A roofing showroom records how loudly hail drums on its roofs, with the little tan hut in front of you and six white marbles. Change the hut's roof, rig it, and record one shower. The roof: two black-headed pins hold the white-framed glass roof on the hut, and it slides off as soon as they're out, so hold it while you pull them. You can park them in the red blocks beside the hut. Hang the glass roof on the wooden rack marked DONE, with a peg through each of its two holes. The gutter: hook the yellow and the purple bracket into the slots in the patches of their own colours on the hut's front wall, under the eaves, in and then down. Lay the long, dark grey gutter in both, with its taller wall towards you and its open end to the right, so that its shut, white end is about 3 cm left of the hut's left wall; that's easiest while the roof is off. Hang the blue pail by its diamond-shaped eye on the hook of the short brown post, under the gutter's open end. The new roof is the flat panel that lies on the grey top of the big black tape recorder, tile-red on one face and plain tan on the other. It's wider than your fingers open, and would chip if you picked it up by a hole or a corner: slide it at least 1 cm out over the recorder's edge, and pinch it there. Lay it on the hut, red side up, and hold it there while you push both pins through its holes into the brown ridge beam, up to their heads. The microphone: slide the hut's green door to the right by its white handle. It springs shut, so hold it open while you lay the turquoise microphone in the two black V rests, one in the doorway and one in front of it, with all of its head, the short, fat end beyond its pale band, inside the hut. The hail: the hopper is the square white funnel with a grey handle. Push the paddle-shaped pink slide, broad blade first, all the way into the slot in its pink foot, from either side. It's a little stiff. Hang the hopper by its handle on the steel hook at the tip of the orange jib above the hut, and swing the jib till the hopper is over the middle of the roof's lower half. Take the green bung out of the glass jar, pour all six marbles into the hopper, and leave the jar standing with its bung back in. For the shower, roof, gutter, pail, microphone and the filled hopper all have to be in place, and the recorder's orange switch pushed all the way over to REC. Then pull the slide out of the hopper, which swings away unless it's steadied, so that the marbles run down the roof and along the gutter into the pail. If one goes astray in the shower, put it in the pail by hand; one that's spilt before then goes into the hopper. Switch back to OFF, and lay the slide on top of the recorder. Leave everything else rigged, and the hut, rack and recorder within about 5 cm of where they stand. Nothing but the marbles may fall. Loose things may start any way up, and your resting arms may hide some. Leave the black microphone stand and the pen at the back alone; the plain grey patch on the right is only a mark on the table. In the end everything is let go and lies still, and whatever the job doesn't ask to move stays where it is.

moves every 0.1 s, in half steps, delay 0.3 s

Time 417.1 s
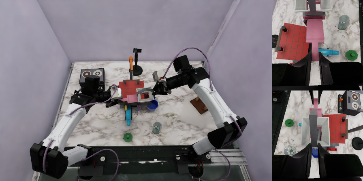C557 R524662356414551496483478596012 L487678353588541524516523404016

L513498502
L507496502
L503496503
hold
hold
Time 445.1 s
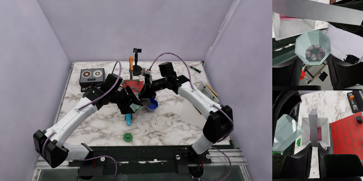C557 R508675359407536490497520598012 L507671338569569522561428534054

L510496496477502486490
L510496496477504486490
L510498496475504487490
L510498494474504486490
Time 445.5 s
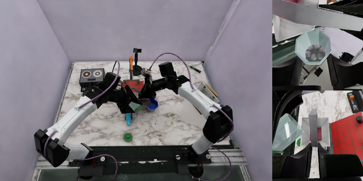C557 R508675359407536490497520598012 L507670338572567518557427539054

L510496494474504486490
L510494494473504484490
L509492495471504483490
L509492495469506482490
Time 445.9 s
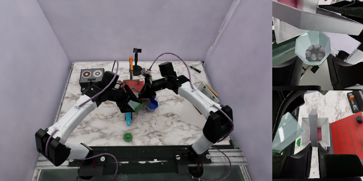C557 R508675359407536490497520598012 L507669339576564515553427543054

L507492496469506482490
L507492496467506481490
L507492493473506484490
L509494492478506487490
